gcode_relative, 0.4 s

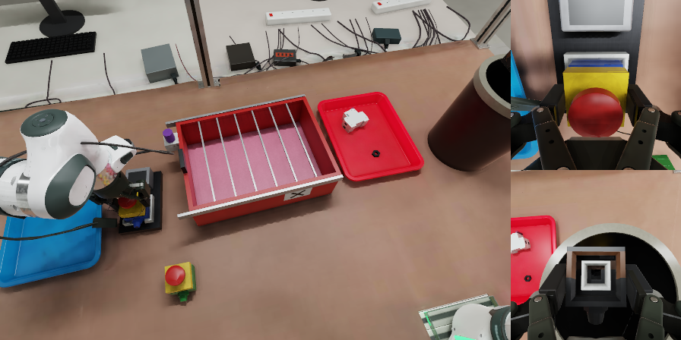R 542 -768 329, 50 -5 -87, -10 -99 0, 63. L 497 266 76, 1 0 -100, -8 -100 0, 63. Camera 143 -7 790, 47 -10 -88, -22 -98 -1

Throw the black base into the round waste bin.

T1 G91 G1 X0.2 Y-0.3 Z0.0 A0.0 B0.0 C0.0 S23.0
T2 G91 G1 X0.0 Y0.0 Z0.0 A0.0 B0.0 C0.0 S22.3
